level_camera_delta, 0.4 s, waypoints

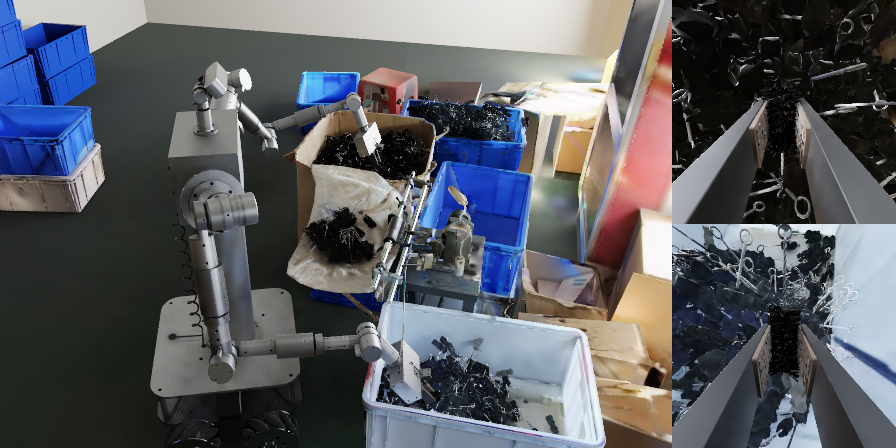R 261 1328 1093, 61 79 -4, -7 0 -100, 20. L 172 1185 2166, 36 92 -14, -38 1 -92, 19. Camera 1178, 0 56 83, 100 0 0

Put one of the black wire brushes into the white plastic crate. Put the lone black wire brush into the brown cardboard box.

R510530496500504506518 L499537500500500501519
